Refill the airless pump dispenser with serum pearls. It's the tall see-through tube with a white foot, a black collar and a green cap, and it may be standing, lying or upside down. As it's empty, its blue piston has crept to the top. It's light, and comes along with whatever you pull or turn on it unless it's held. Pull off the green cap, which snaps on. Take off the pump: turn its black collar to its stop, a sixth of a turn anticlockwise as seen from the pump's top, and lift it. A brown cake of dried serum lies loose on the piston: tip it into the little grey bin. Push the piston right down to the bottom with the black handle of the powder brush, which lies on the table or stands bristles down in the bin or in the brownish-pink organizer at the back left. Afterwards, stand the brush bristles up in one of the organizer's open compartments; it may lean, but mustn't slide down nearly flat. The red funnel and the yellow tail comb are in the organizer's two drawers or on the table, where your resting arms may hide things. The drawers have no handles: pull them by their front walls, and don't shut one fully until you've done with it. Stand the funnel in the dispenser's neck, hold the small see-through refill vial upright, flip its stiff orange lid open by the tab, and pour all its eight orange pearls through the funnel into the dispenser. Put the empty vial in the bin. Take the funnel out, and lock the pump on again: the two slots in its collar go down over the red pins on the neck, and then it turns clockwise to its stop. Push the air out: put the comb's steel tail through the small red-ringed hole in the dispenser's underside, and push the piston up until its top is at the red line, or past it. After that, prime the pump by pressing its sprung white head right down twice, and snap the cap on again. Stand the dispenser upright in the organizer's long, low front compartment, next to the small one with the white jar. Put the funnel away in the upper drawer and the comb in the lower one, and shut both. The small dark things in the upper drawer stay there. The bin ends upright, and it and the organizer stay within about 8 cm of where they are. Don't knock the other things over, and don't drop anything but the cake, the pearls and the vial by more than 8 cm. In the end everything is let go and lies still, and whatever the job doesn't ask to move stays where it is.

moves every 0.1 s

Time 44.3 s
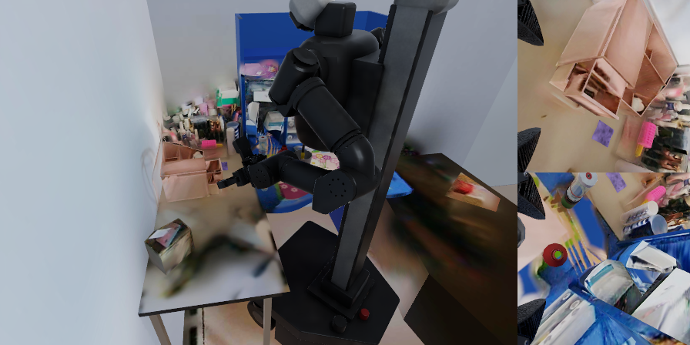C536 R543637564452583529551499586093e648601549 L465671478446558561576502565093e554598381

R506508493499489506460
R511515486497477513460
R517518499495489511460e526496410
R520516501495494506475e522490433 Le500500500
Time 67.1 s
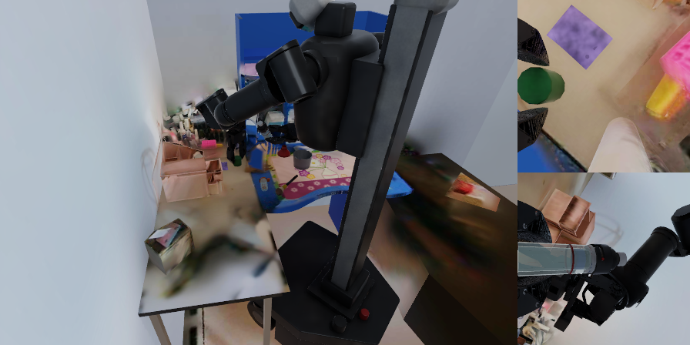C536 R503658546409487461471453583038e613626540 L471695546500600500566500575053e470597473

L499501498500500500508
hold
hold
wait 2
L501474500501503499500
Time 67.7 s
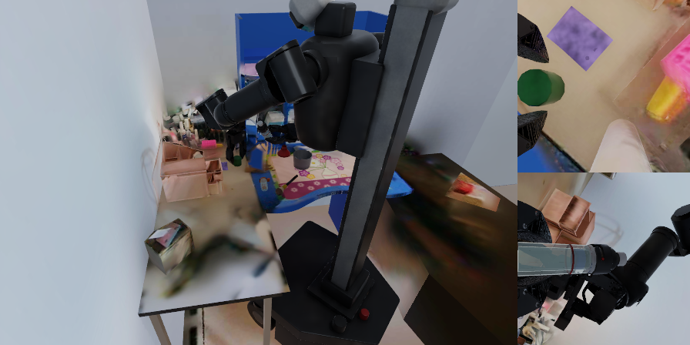C536 R503657546409487461471453583038e613626540 L471693545500600500567500575058e468596471

L501449500502506499500
L500439504507517499500
L502442503511527498500
L501444501512530499500
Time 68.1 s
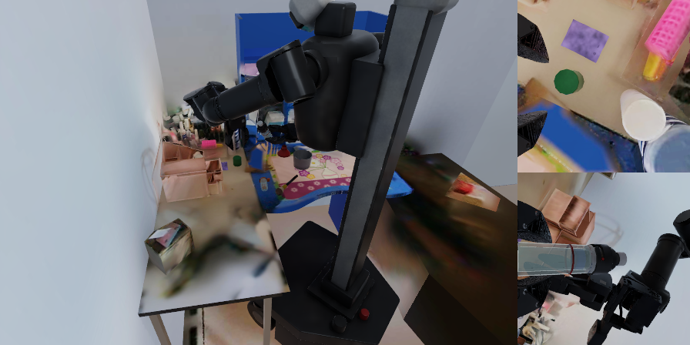C536 R503657546409487461471453583038e613626540 L473672545504599509585491552058e460590465

L500444501513529501500
L501444501513529502500
L502444501513529502500
L504445500514528504500
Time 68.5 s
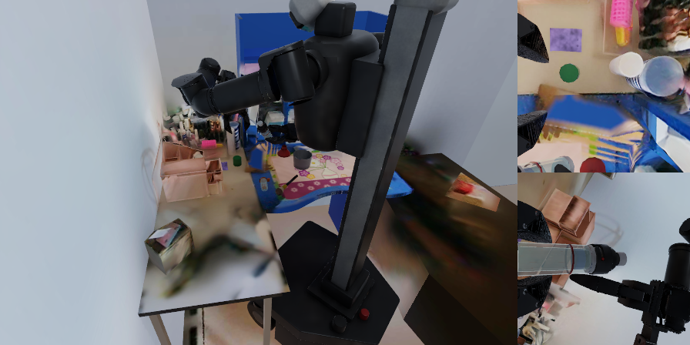C536 R503657546409487461471453583038e613626540 L475650544510597524599488509058e454581460

L506447499515528505500
L515457496515529505500
L522464493515528506500e492497478
L534477487516527507500e492501470
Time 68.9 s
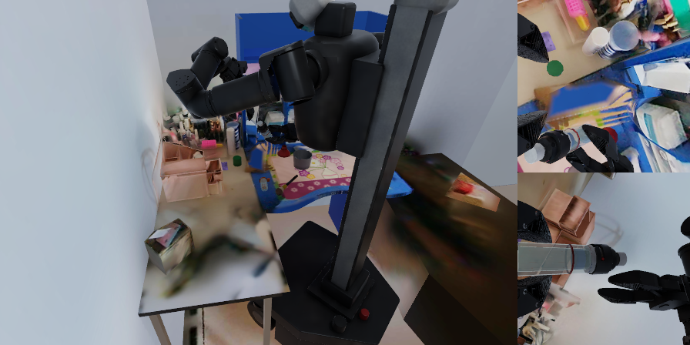C536 R503657546409487461471453583038e613626540 L481635542515591539595499467058e451579453

L538484482517527509500
L543494478514526508500
L542497479513523508500
L532501482509517507500e492485475
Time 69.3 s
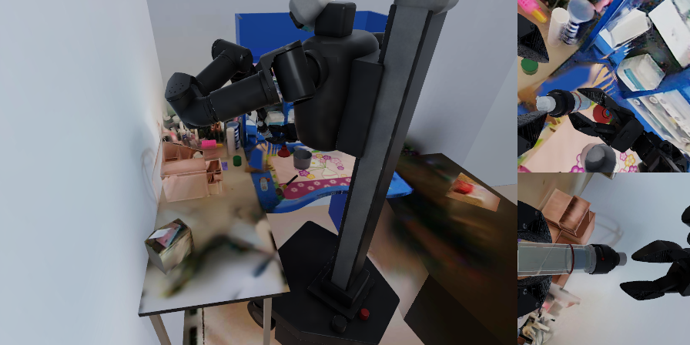C536 R503657546409487461471453583038e613626540 L497632536520584551577519440058e449580440

L524502484506512505500e493483482
L508501493503505503500
L503501496
hold
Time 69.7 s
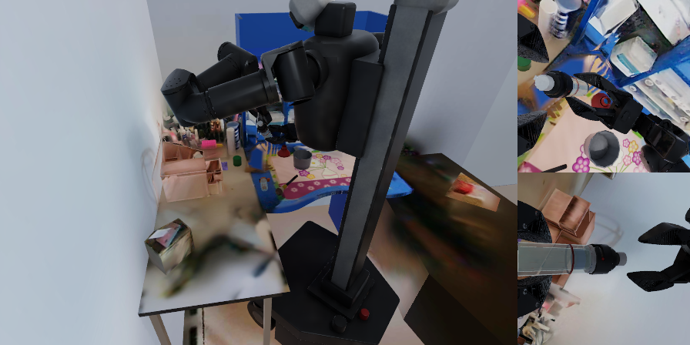C536 R503657546409487461471453583038e613626540 L501632533521583553572524435058e447576436

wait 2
L498504503504513507500
L497509505508527513500
L499517497508533515500e495473471
L498522494508533516500e498480473
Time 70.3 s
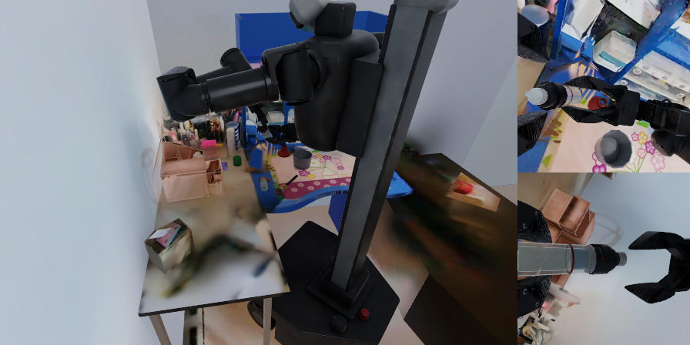C536 R503657546409487461471453583038e613626540 L501633537526579556541543420058e446570430

L500527497503521510500
L502530503498506503500
L506522511
L509520511
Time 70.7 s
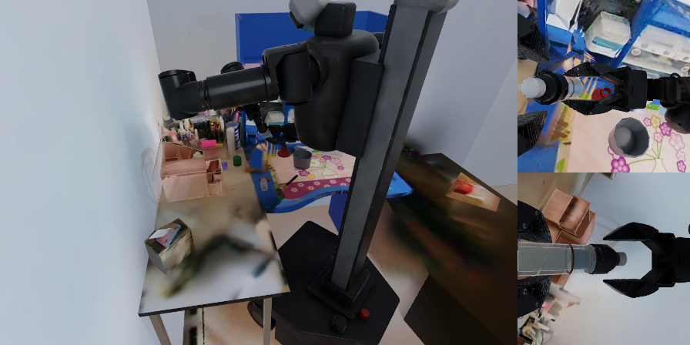C536 R503657546409487461471453583038e613626540 L502643539527580554529546416058e446570431

L505512506500500500460
L502505502500500500460
L500501501500500500460
L500501500500500500460
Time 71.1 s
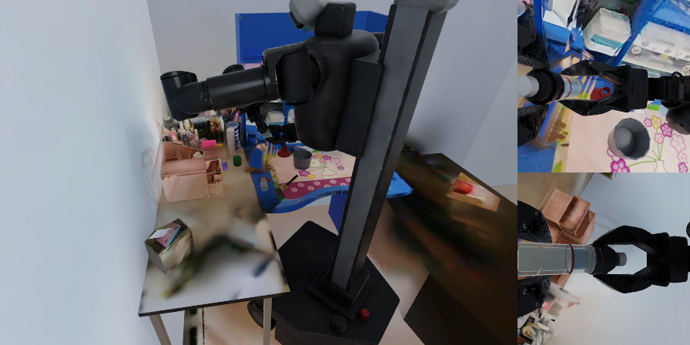C536 R503658546409487461471453583038e613626540 L502645540527580554529546416042e446571433

L500501500500500500460
L500501500500500500460
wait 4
R500500500500500500515
R500500500500500500515
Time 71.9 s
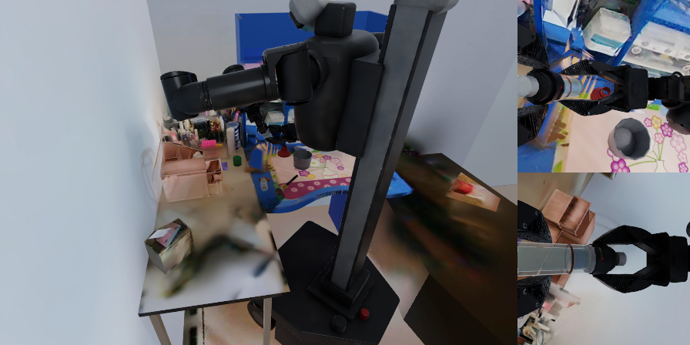C536 R503657546409487461471453583042e614626540 L502645540527580553529546416042e446571433

R500500500500500500513
R500501500500500499506
hold
R501502499
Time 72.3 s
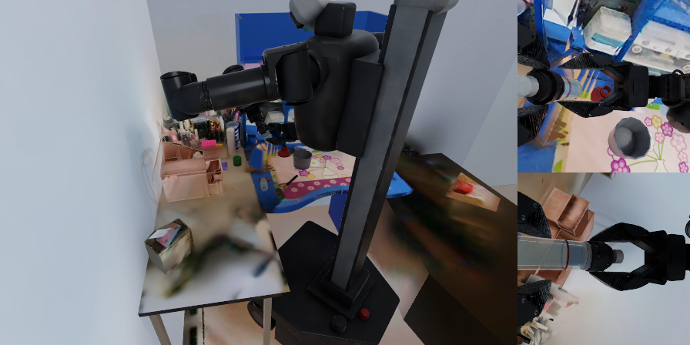C536 R503657546409487461471453583052e614626540 L502645540527580553529546416042e446571433

R501504499
R501504500
R501504499502504491500
R500502499504505490500
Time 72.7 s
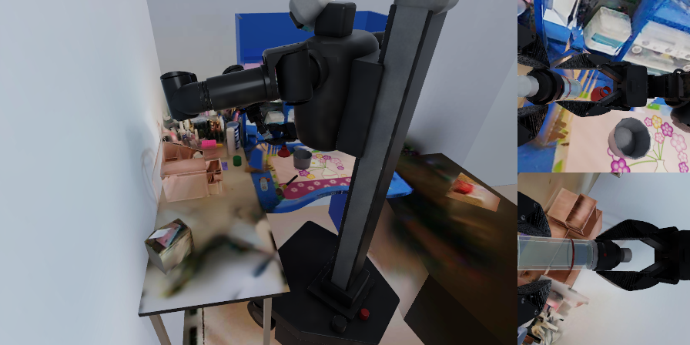C536 R501658547407493463470454584052e618625539 L502645540527580553529546416042e446571433

R506497497506508486500
R502502499507512479500
R505496495508512477500
R504494494508512478500
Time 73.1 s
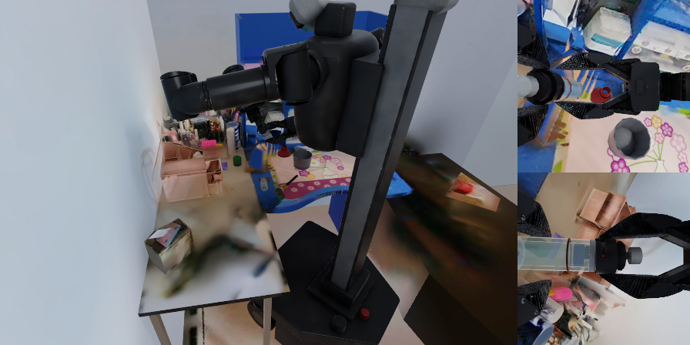C536 R502660547406527481470454583052e637618528 L502645540527580554529546416042e446571433

R503493495508513478500
R502493496508513479500
R500492494507511480500
R498493493505509483500e483512496
